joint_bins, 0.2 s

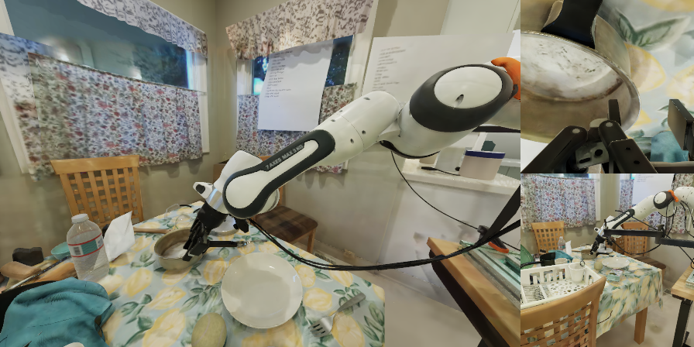R joints -10 77 27 -60 -7 159 -49, 850 136 73, 42 35 -84, -72 70 -7, 42. Camera 497 429 434, 38 -89 -26, -91 -41 4

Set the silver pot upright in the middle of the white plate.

137 144 128 157 129 117 127 120
